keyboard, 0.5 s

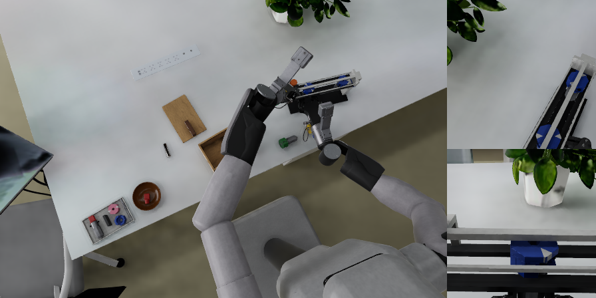R 317 1036 446, -24 17 96, 97 0 24, 25. L 234 903 424, 51 69 52, 73 -2 -68, 23. Camera 1120, 0 98 22, 100 0 0

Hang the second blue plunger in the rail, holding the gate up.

R> d66 w16 x13 L> f18 z21
